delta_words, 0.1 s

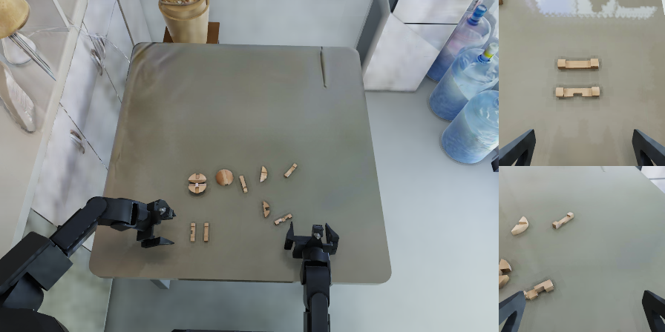R 187 1087 356, 2 36 93, 100 3 -3, 99. L -217 1087 348, 64 76 1, 1 0 -100, 81. Camera 1154, 1 89 45, 100 -1 0

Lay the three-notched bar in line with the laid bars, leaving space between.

R right 0 L left 14 up 1 near 1 ccw 1 open 1
